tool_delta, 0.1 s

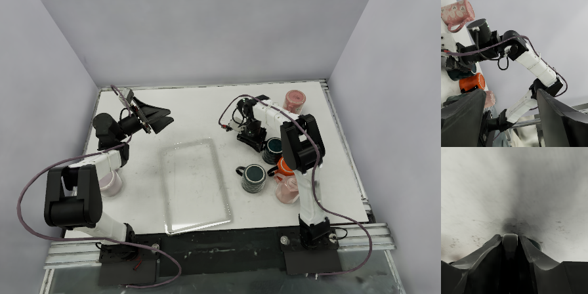R 148 895 522, 2 100 -2, 44 1 90, 15. L -184 642 501, 82 -10 56, 4 -97 -23, 57. Camera 919, -1 86 51, 100 1 0

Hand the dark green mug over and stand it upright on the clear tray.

R498501466499502501485 L500500500500500500499
